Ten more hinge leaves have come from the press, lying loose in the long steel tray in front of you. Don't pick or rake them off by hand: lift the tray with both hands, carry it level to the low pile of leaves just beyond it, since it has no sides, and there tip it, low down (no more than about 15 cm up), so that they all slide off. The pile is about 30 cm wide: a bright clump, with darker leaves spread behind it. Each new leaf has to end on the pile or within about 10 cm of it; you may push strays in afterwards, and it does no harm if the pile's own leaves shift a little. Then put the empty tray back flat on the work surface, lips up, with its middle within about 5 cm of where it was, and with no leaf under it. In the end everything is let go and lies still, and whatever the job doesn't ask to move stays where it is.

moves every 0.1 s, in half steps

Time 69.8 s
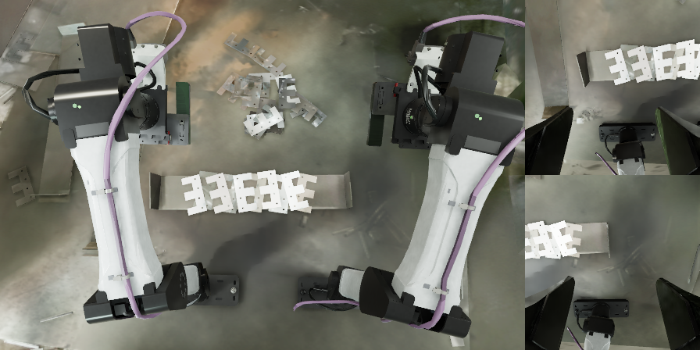C572 R558646321503587549600500494087 L451649323502590544600500494087

R498520496498500500500 L486518495500498496500
R495538494496498502500 L471536491499498492500
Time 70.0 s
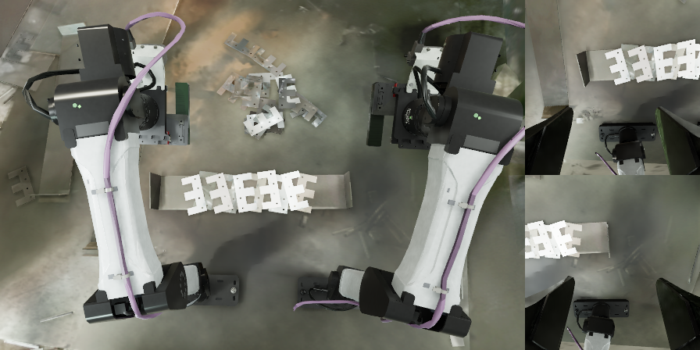C572 R558648321503588548600500494087 L449651323502591542600500496087

R495558490494498503493 L458556484501498488493
R493558491498496502493 L456554484507500485493
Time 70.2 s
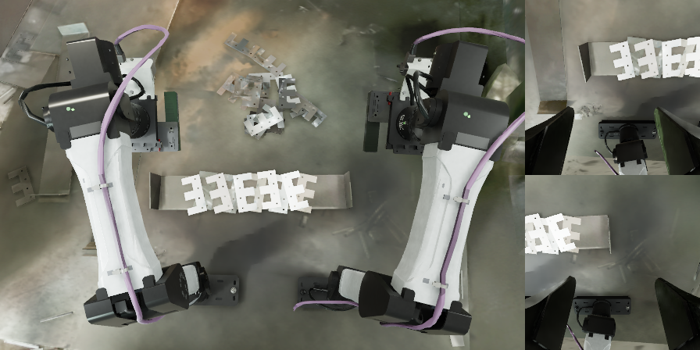C572 R558654319501590543600501494082 L444658320503592538600497501083

R491554493502496502500 L463546489513504485500
R492554495504494502495 L465544495515506485495
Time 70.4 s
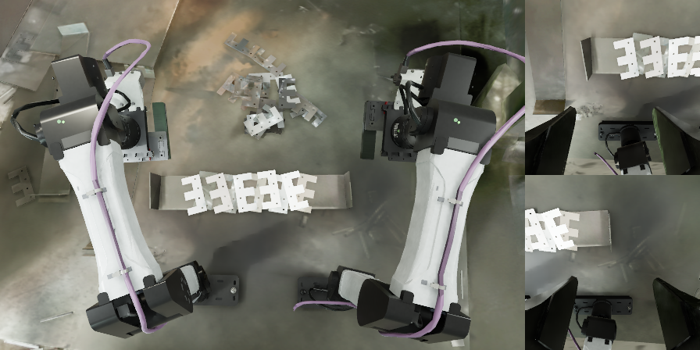C572 R557660318501591541600502494079 L440663318505592538600493504080

R492556497504494502495 L468550497515508485495
R490558499502494502500 L468552497515508485500
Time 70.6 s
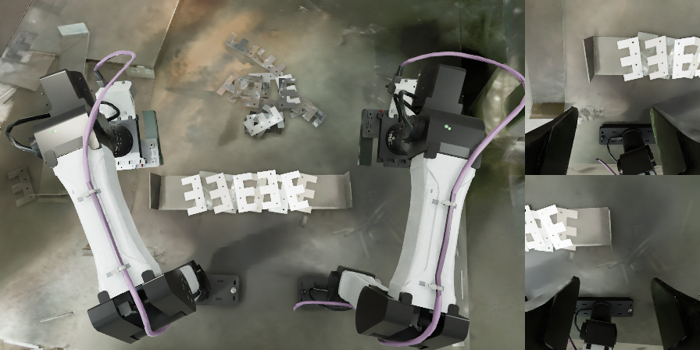C572 R557666317500592539600502495076 L436669316508592538599489505076

R490560499502492504494 L468554497515508485494
R488562501502492504494 L468554499515508485494
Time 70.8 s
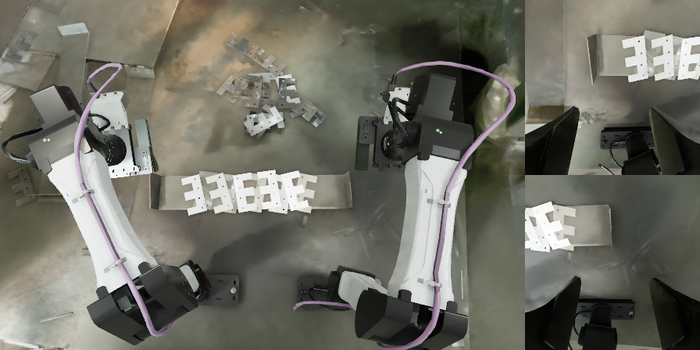C572 R557672316499593537600503495072 L433675315511592538599486507072

R488562499502492504500 L470554499515508485500
R488562499502492504493 L472558500515508485493
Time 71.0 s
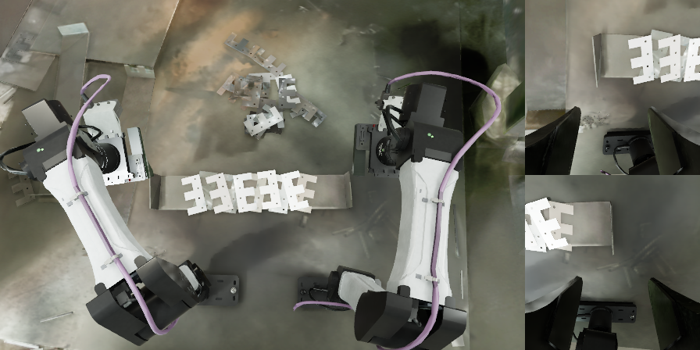C572 R556679315498594534600504496069 L429679313513591540598483508069

R486564499502492504493 L474566502513506483493
R486566501502492504500 L474572502510506481495
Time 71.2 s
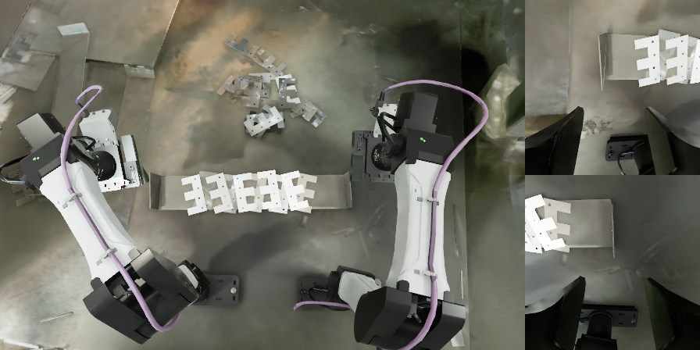C572 R556685314497595532600504496063 L426685312516590540597479509064

R486568501502492504491 L480574504510506481490
R488562503504492504491 L484568505511506483491
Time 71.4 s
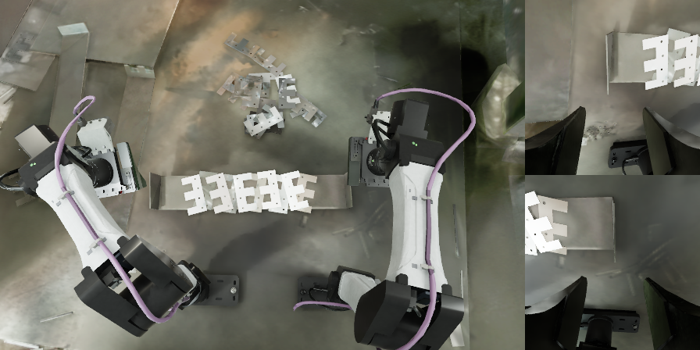C572 R555691313496595530600505497057 L424692311519590540596475510058

R488554505504492504494 L493558507511506485495
R489544507504492504500 L495548508511506487500
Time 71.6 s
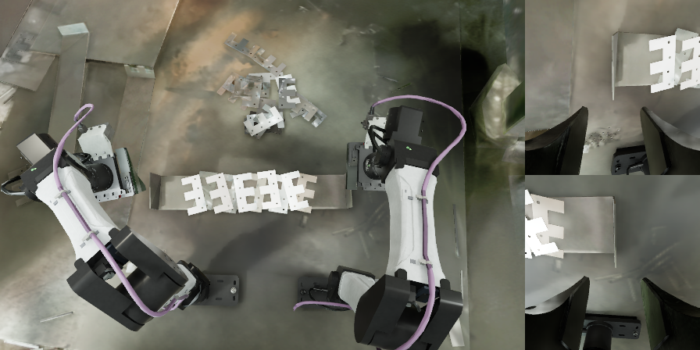C572 R555696313495595530600506498054 L423697311521589541596473510055

R491530509506494503500 L499532508511504489500
R491528507504494504493 L507526507509504491493
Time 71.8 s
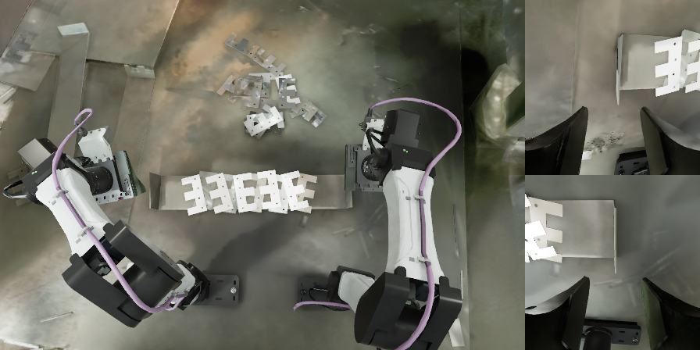C572 R554698313495595531600506498053 L421700311522588541596472509054

R490526505502494504493 L511524507509504491493
R490526501500494504500 L515524507507504489495
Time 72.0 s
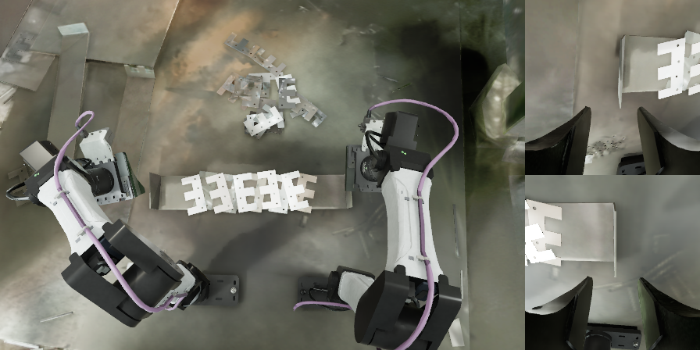C572 R554700314495595532600506499048 L422702311522588542596472509049

R490526499498494504500 L515522507507504489500
R490526499498494504500 L514520505505504490500
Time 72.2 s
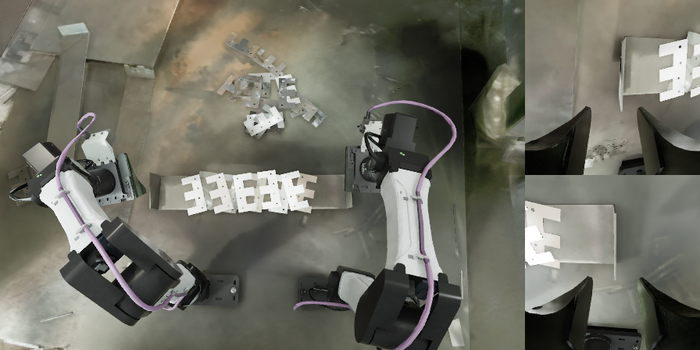C572 R554701314495595532600506499048 L422703311522588542595472509048

R490526497498494504500 L514518503505504490500
R488526497498494504500 L514518503505504490500
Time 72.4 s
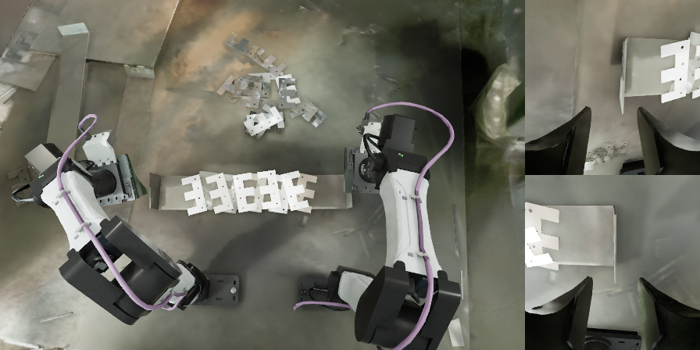C572 R554703314495595532600506499048 L422705311522588542595471509048

R488522497496494504500 L516516503505502490500
R490516499496496502500 L514510503505502490500
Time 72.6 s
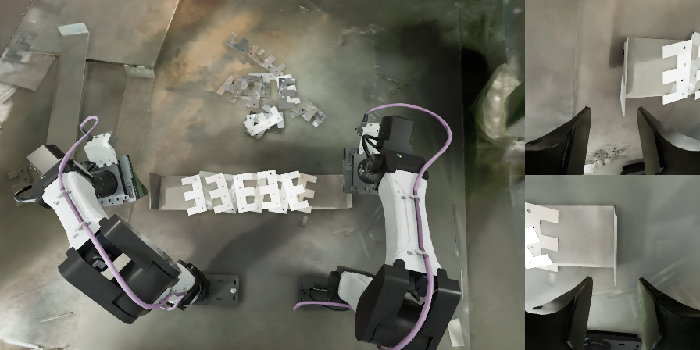C572 R554704314495595532600506499048 L422706311523588542595471509048

R490510499 L514504503505502490500
R492508495 L514502503505502490500
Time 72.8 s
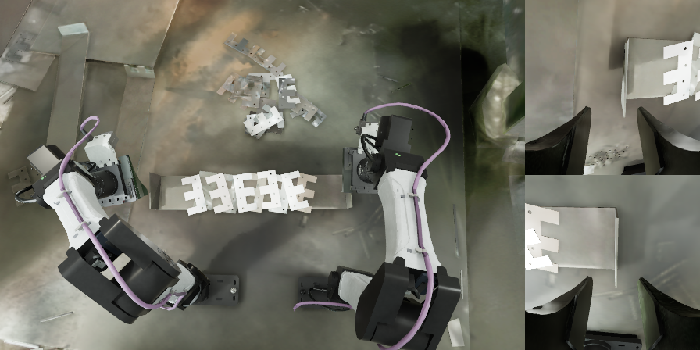C572 R554704314494595532600506500048 L422706311522588543595471509048

R493508495 L514502503505502490500
R493508493 L516502501505502490500
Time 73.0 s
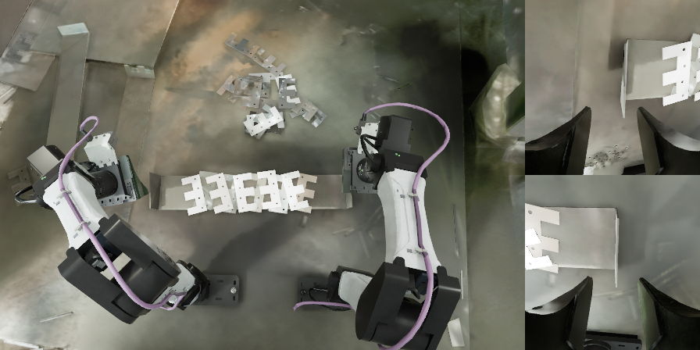C572 R554704314494595532600506500048 L422706311523587543595470508048

R493508495 L514502501503502490500
R493506495 L510500499501502494500
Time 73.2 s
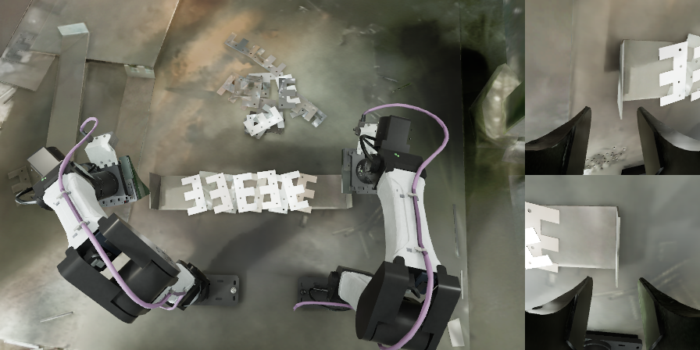C572 R553705314494595531600506500048 L423706312525586544594468508048

R496504496 L506500499
hold
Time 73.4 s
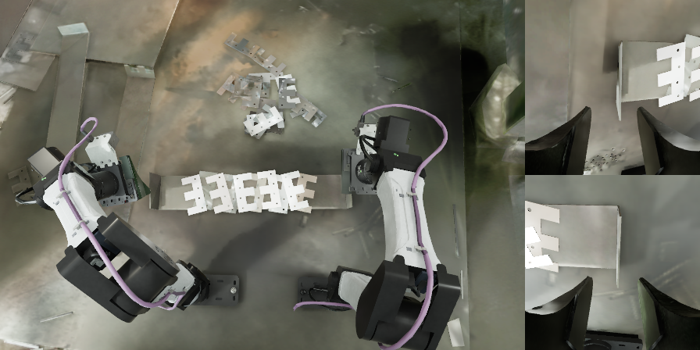C572 R553705314494595531600506501048 L423707312526586545594467507048

hold
hold
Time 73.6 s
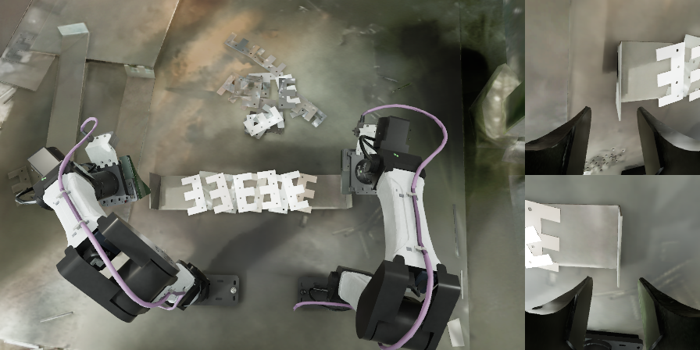C572 R553705313493595531600507501048 L423706312526585545594467507048

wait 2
R502518504 L510518503
R507538509 L519536506
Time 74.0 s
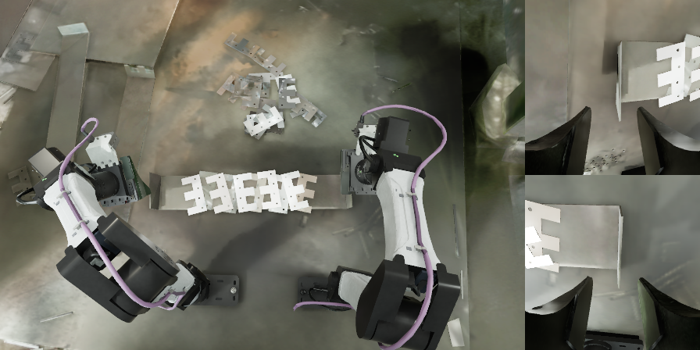C572 R553707313493595530600507501048 L424708311527585545594467507048

R507534509 L517534507
R507536511504498500492 L513532511500498502491
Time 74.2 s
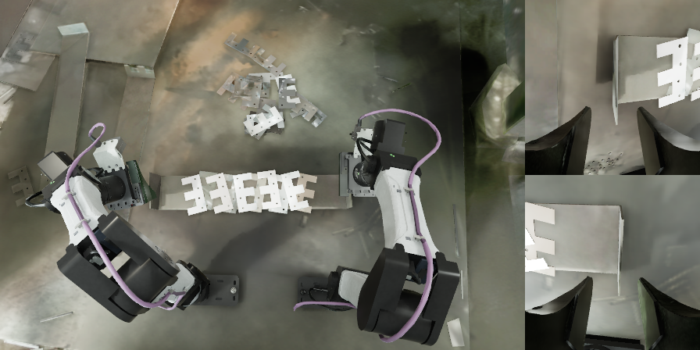C572 R553710313492596528600508501048 L426711310528586543594466507048

R505528516508498499492 L508532517502498504491
R505532514506498499495 L511536515500498502495
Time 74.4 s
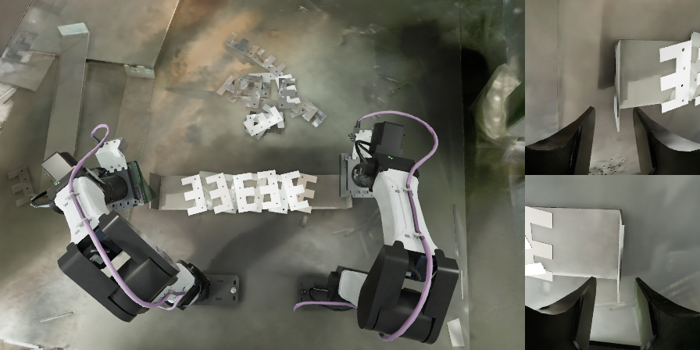C572 R552713313492595529600508501040 L427713311528585544594466507040

R505530514 L511534513
R507522515 L507526513
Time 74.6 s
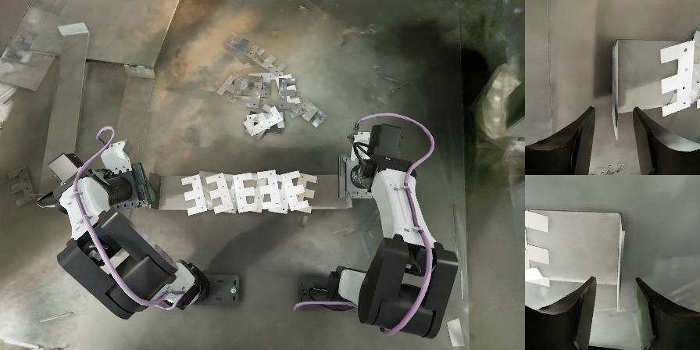C572 R552716313492595529600508501040 L428716311528585544594466507040

R507518513506498497495 L503520512
R507516511506498497495 L505520512
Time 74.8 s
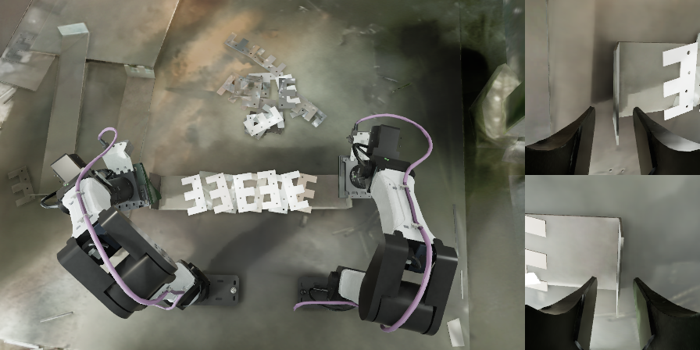C572 R552717314492595529600508502037 L428717311528585544594466507040

R505516510 L507520509
R505518508 L507522509
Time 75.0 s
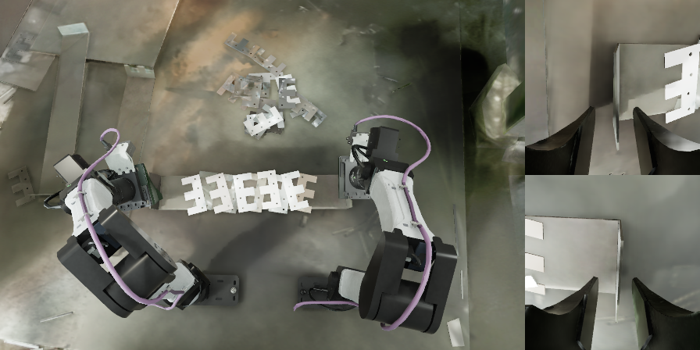C572 R553719314492595530600508502035 L429718312528585544594466506040

R505516508 L507520507
R505510508 L503514508
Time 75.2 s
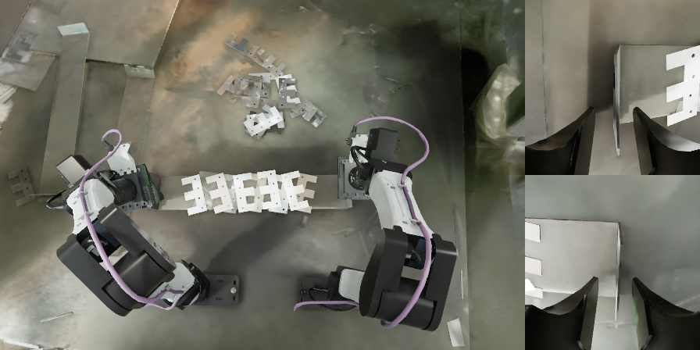C572 R553720314492595530600508502035 L429720312528585544594466507040

R505504508 L503508508
R507500507 L501506508
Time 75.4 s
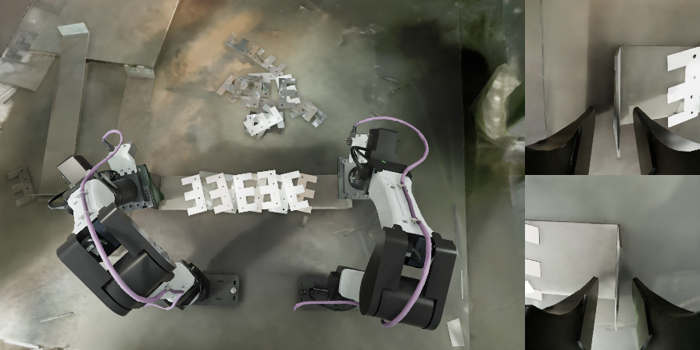C572 R553720315492595530600508502035 L429720312528585545594466507040

R507500505 L503504506
R504500504 L503506506
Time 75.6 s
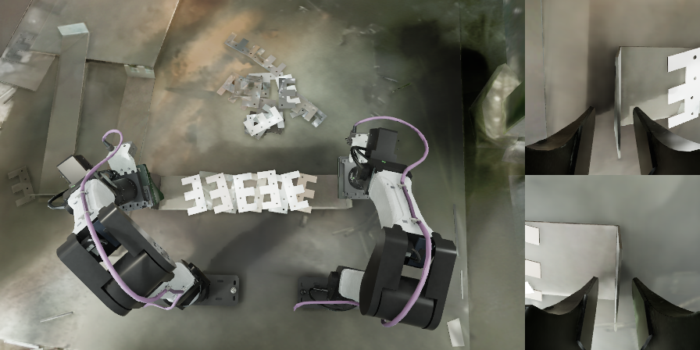C572 R553720315492595531600508502035 L429720312527585545594466507040

L502506504
L502506502
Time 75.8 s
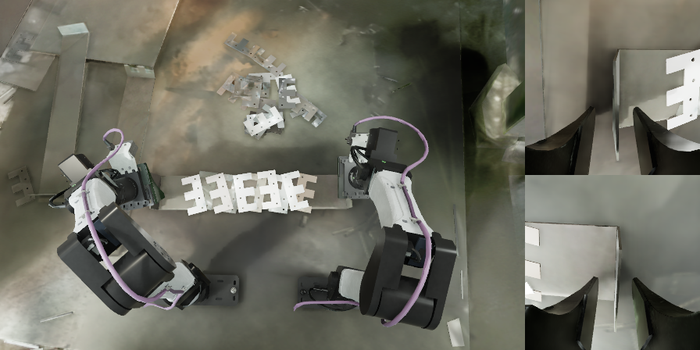C572 R553720315492595531600507502035 L429720313527585545594466507040

L500504500
L500504498
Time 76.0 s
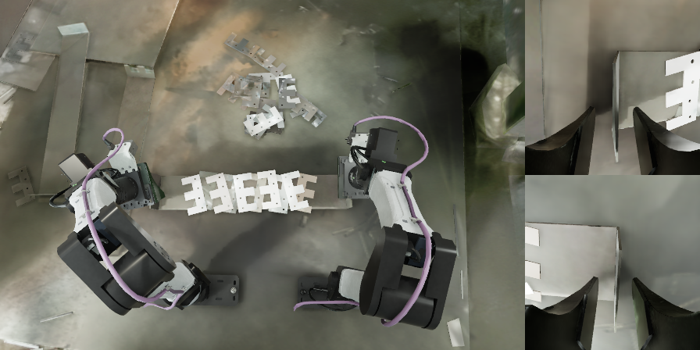C572 R553720315492595531600507503035 L429720313527585545594466507040

L500504496
L500504496
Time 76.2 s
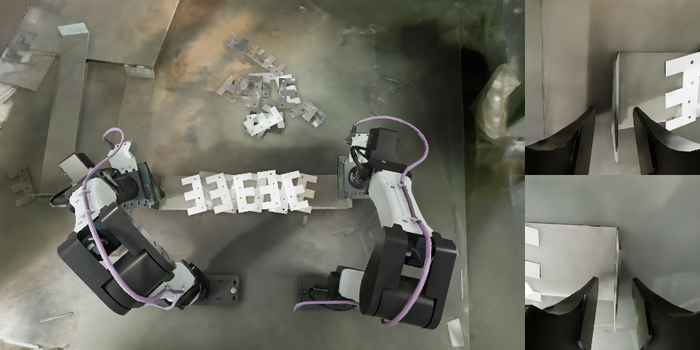C572 R553720315492595531600507503035 L429720313527585545594466508040

L500504496
L499504494
R502500500500502500464 L499504494498500502460
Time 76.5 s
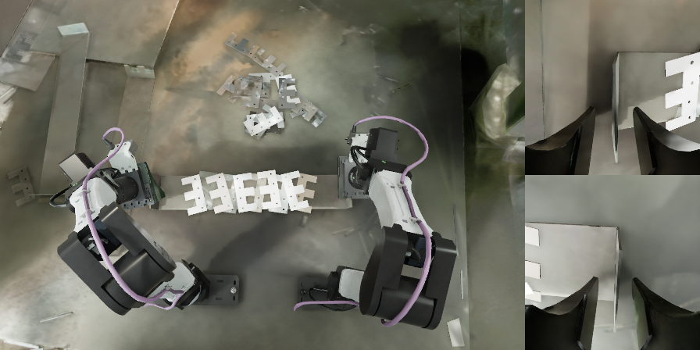C572 R553720315492595531600507503026 L429720313527585545594466508030

R502500500500502500464 L499504494498500502460
R502500500500502500483 L498502498500500502480
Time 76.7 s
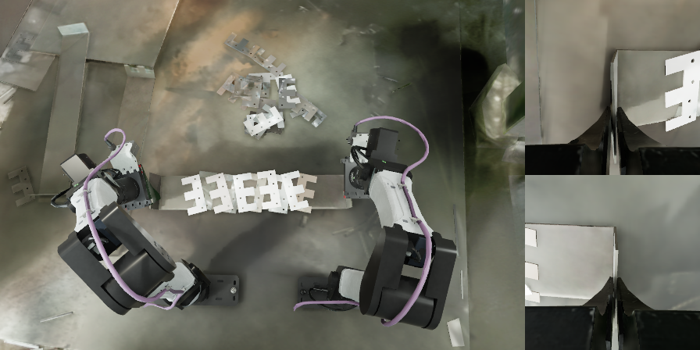C572 R553720315493595531600507501002 L430721313527585545594466507006

L494500499500500502495
L496500498500500502495
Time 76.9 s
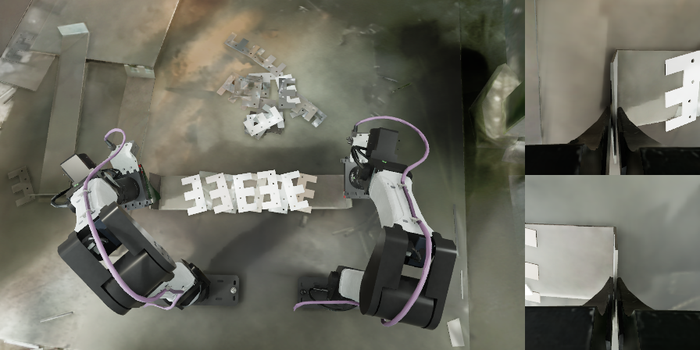C572 R553720315493595531600507501002 L430721313527585545594466507006

L496500498500500502494
L496500498
L494500499
L496500498
L496500498
L496500498
L496500498
L496500498
L496500498
L496500498
L496500498
L496500498
L496500498
L496500498
R498484500 L496484498
R498468500 L494468499
R500436500 L494436501
R500402502 L492404503
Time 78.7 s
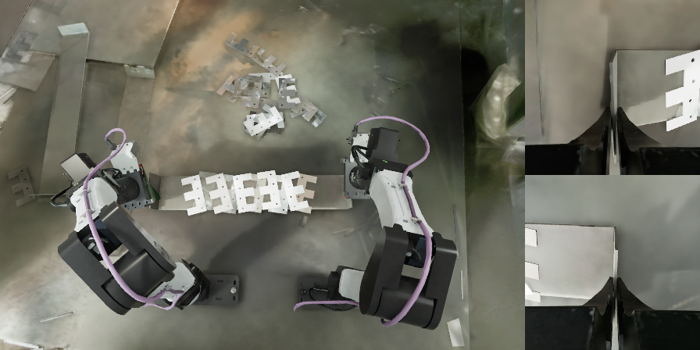C572 R553719314492595529600508501002 L430720312527587542594467507006

R500384504 L492384503
R501376512508498497498 L495368512510498501495
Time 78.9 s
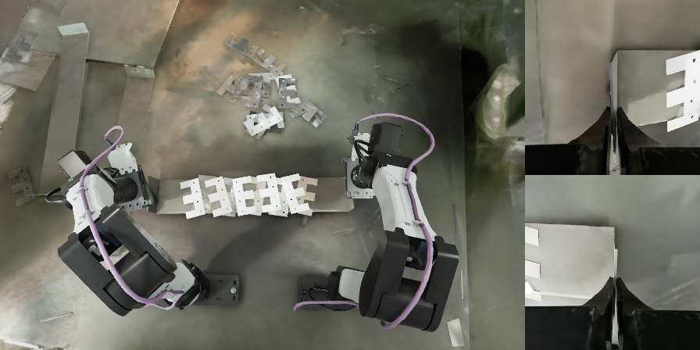C572 R553715312492597524600508501002 L430717309527589537594467509006

R502396520514500499498 L494382525518498502495
R504420522516500499498 L495404529520498502495
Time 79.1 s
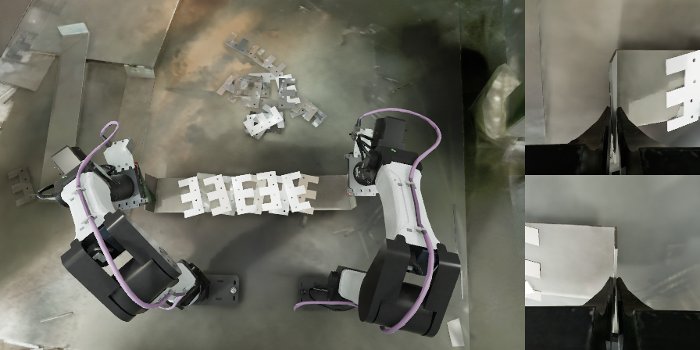C572 R553711312492597524600508501002 L430713309527589536594467510006

R504440522516502499498 L495424529520498502495
R502444524518500496498 L495430529520498502495
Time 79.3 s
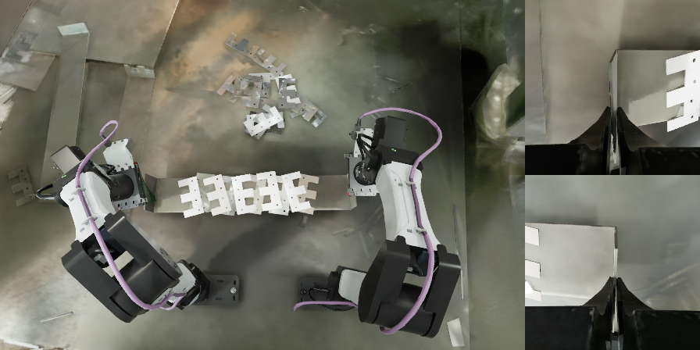C572 R553710312491597523600508501002 L430712309527589536594467510006

R502444526518500496498 L495430531522498502495
R502444528520500496498 L495430533522498502495
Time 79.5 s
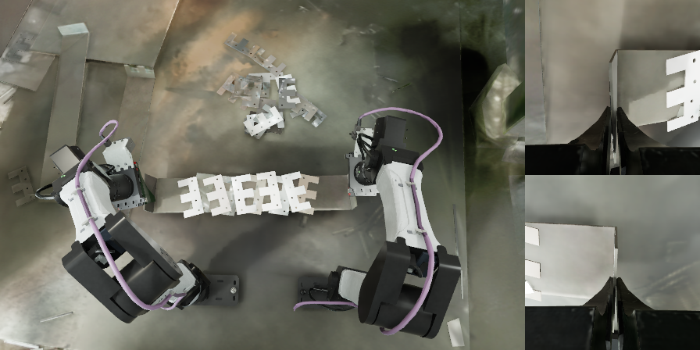C572 R553709312492597524600508501002 L430711309527589536594468510006

R504448528518502496498 L495434531522498502495
R504462524516502499498 L495446531522498500495
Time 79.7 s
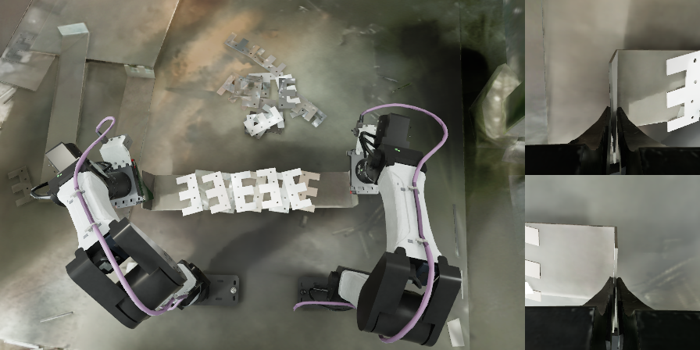C572 R553706313492596526600508502002 L429708309526589538594468510006

R504480518510502499498 L494466527518500500495
R505496508 L498484520512500499495
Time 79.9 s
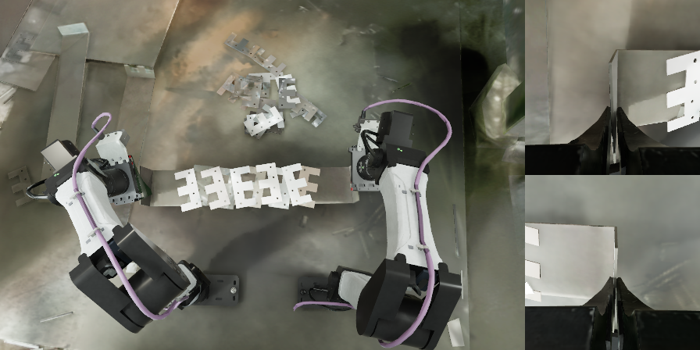C572 R553702315491595531600508502002 L429704311526587541594468508006

R504504504 L497494514508500499495
R504504504 L499496512506500499495
R504504502 L499496510506500497495
R504504504 L501496510506500497495
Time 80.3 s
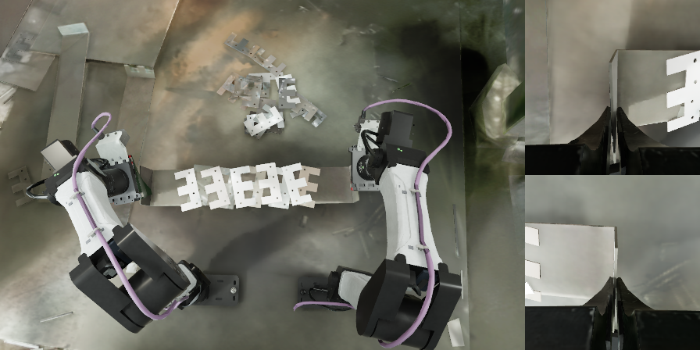C572 R553702315491595531600508502002 L429704311526587542594468508006

R504504502 L501496510
R504504502 L501498508
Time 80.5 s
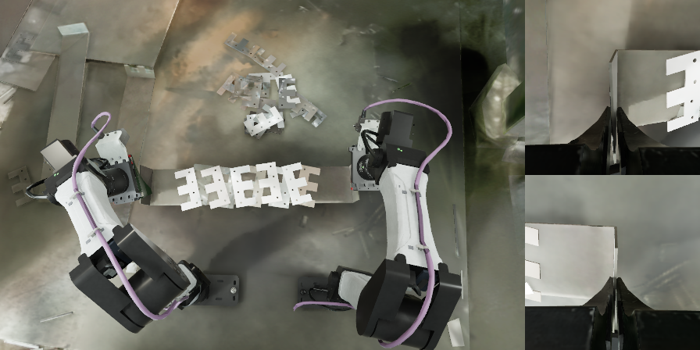C572 R553702315491595531600508502002 L429704312526587542594468508006

R504504502 L501498506
R502504500 L500500504
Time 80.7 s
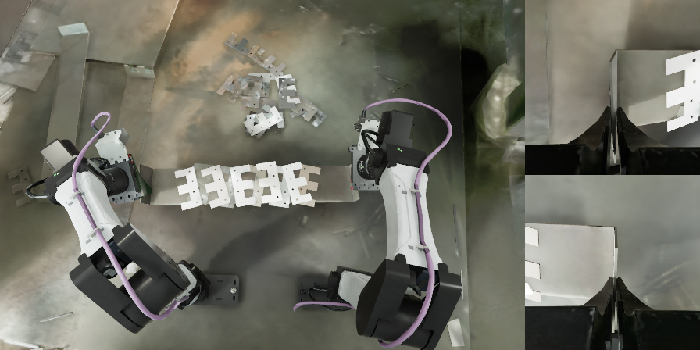C572 R553702315492595531600508502002 L429704312526586543594468507006

R502504498 L498500504
R502504498
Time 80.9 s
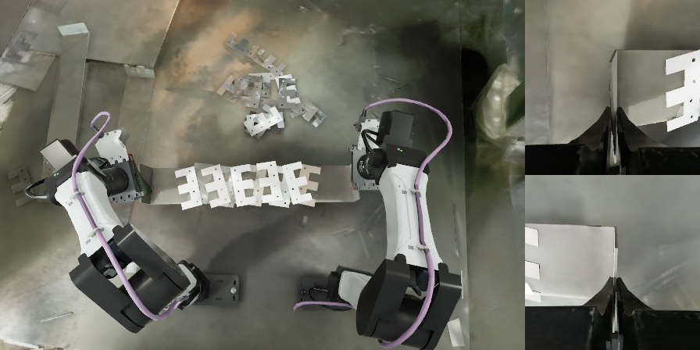C572 R553702315492595532600508502002 L430704312527586543594467507006

R502504498
R500504498
R503504510 L502500520
